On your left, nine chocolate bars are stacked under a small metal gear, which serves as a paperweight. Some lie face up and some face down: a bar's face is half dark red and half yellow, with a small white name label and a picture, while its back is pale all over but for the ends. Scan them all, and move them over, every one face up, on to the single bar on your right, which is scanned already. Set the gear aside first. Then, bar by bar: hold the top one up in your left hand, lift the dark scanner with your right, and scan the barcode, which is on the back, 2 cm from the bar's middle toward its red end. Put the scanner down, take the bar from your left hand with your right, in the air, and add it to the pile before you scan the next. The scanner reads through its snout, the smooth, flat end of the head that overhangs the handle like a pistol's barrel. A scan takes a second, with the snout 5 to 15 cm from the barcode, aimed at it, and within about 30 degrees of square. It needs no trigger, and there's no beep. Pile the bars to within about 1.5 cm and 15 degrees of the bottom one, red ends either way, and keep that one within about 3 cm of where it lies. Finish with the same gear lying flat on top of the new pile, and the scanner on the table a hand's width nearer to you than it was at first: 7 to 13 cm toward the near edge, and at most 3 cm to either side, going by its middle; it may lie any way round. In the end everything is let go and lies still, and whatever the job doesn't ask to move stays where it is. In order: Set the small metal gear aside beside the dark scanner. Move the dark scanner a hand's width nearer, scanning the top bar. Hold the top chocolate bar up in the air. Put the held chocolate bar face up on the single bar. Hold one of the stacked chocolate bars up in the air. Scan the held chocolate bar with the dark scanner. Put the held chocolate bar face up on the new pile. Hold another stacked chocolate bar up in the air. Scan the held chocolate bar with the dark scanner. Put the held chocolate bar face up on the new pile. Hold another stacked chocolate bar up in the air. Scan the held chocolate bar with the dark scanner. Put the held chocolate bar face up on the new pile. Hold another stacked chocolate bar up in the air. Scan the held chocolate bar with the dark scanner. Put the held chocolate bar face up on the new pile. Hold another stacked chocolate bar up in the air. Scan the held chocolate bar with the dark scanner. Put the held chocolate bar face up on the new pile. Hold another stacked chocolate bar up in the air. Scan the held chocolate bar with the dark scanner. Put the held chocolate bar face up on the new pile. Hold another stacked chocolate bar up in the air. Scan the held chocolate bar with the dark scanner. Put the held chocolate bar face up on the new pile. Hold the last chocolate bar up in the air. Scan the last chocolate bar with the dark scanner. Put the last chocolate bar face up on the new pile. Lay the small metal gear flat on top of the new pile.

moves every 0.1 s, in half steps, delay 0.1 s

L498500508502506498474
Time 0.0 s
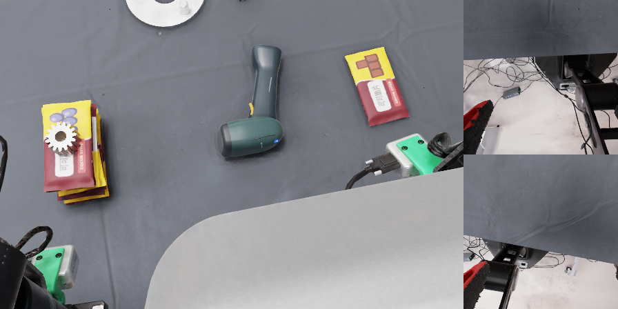C574 R554651269499600491592505538097 L458651235508597475599495515098

L496500518503512497474
L486500556508536493486
L476502591514556491500
L466500622518570492500
L463500635521580490500
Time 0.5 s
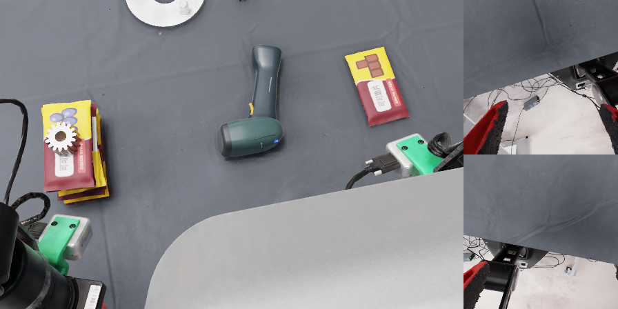C574 R554651269499600491592505538097 L455652247507597478597489480073

L463500645520582492500
L463500643520584494500
L463500643519586496500
L463500643519586498500
L470498629516576501500
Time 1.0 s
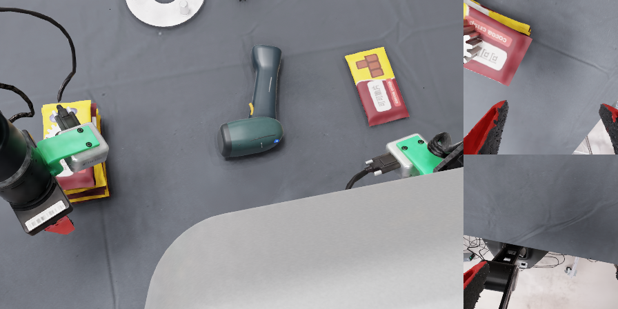C574 R554651269499600491592505538097 L445653281503600491550491414073

L476498613514566503500
L488498577508542502500
L495498544504518501500
L502496521502508498500
L504496511
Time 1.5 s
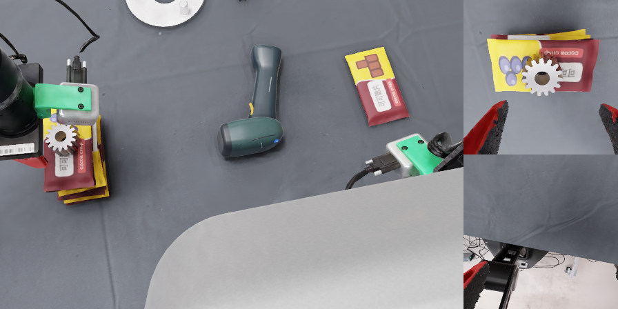C574 R554651269499600491592505538097 L440654300500600498512498401073

L503496507
L503496507
L503496507
L503496507
L501498504
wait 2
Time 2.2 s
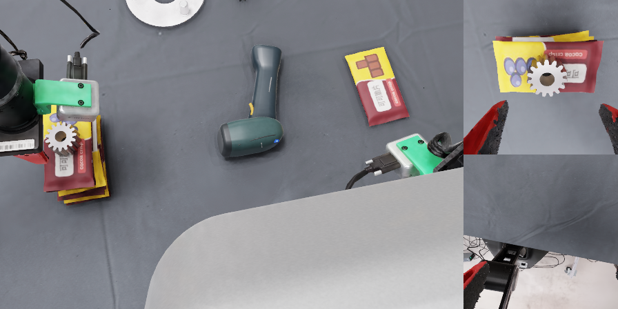C574 R554651269499600491592505538097 L440653301500600499511499401073

hold
L504504501
L508510502
L512536503
L516558501500502500500
L513566495
L508560493
L501538496
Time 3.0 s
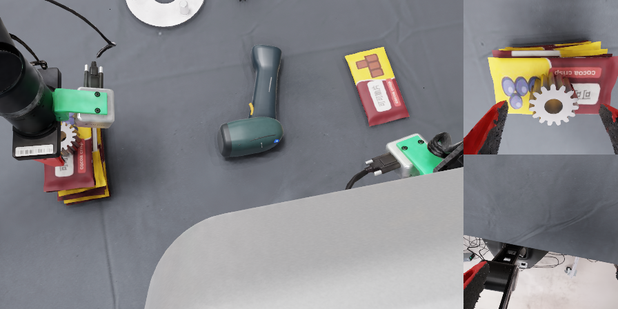C574 R554651269499600491592505538097 L442662302500600500510500400073

L501522496
L500510498
L500504498
L500504498
L500504498
L500504498
L500504498
hold
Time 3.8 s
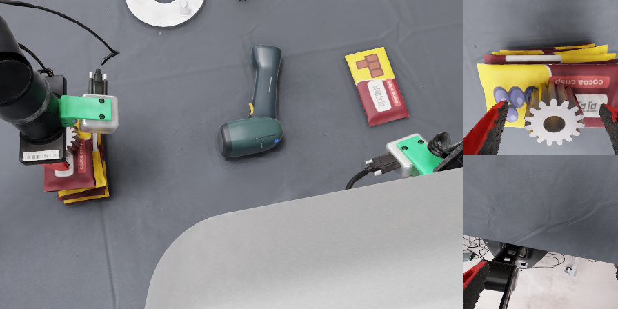C574 R554651269499600491592505538097 L442666302500600500510500401073

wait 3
L500502500
hold
L500504500
L500504500
L498506500
L498506500
L500506500
L500504500
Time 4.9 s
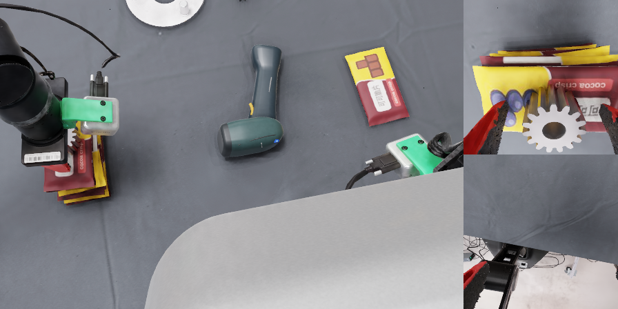C574 R554651269499600491592505538097 L442667302500600499510499401073

L500504500
L500506500
L500506500
L500506500
L500506500
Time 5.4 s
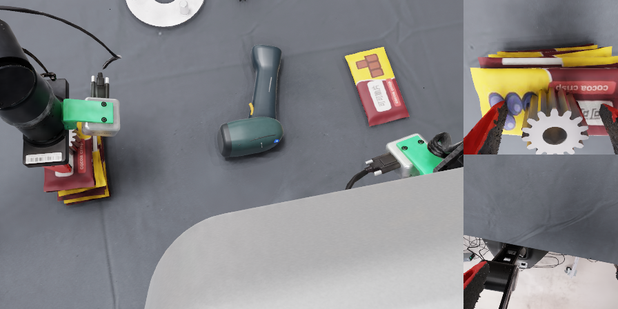C574 R554651269499600491592505538097 L442668302500600500510500401073

L500506498
L500500500
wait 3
L500500500500500500460
L500500500500500500460
L500500500500500500460
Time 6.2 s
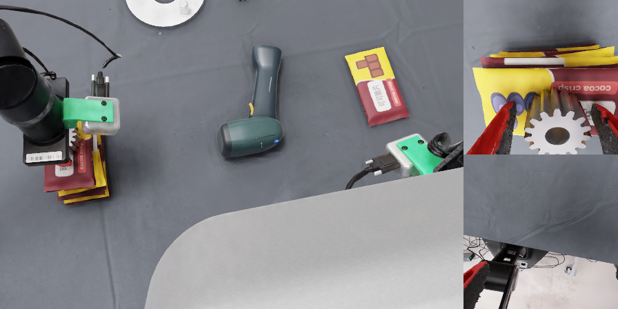C574 R554651269499600491592505538097 L442668302500600500510500400050

L500498500500500500460
L500498500500500500460
L500498500500500500460
L500486500
L502474500
L522470511
